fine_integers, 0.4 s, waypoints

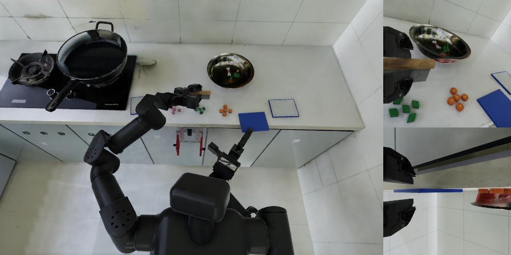R 472 -254 5, 83 -56 0, 0 0 100, 28. L 643 4 97, 58 -62 -53, -67 0 -74, 20. Camera -13 26 961, 47 1 -88, 3 -100 0
47238,-25435,472,14312,7575,7609,2775,64312,370,9712,-15605,21334,-14607,1991

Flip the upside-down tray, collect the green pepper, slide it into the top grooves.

48254,-26008,472,14454,7640,7649,2064,64310,367,9728,-15570,21367,-14647,627
